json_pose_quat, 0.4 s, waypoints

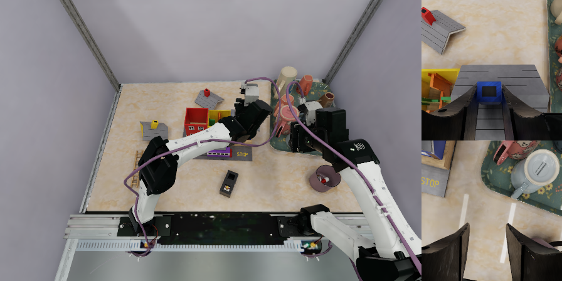R 256 -259 211, 69 13 -71, 18 -98 0, 43. L 406 -85 193, 92 -5 -38, -6 -100 0, 24. Camera -110 21 863, 50 3 -87, 0 -100 -3
{"right": {"position": [0.256, -0.259, 0.211], "rotation": [0.036, -0.922, -0.082, -0.378], "gripper": 0.043}, "left": {"position": [0.406, -0.085, 0.193], "rotation": [0.017, 0.830, -0.023, 0.557], "gripper": 0.024}}

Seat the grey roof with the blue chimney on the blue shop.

{"right": {"position": [0.256, -0.260, 0.212], "rotation": [0.036, -0.921, -0.085, -0.378], "gripper": 0.042}, "left": {"position": [0.407, -0.087, 0.163], "rotation": [-0.001, 0.839, -0.035, 0.543], "gripper": 0.000}}
